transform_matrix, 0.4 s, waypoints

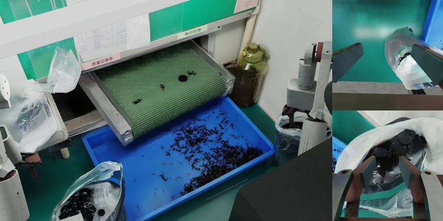R 333 -384 199, -4 -25 -97, -80 -57 18, 43. L 473 407 293, 0 -2 -100, 2 -100 2, 78. Camera -44 300 1014, 58 -33 -75, -49 -87 0
right matrix: 0.594 -0.804 -0.042 0.333 -0.785 -0.567 -0.249 -0.384 0.176 0.181 -0.968 0.199; gripper: 0.043
left matrix: 1.000 0.023 0.002 0.473 0.023 -1.000 -0.016 0.407 0.002 0.016 -1.000 0.293; gripper: 0.078

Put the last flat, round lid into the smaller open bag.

right matrix: 0.453 -0.891 -0.030 0.331 -0.866 -0.432 -0.253 -0.356 0.212 0.140 -0.967 0.253; gripper: 0.045
left matrix: 1.000 0.023 0.003 0.473 0.023 -1.000 -0.016 0.407 0.003 0.016 -1.000 0.293
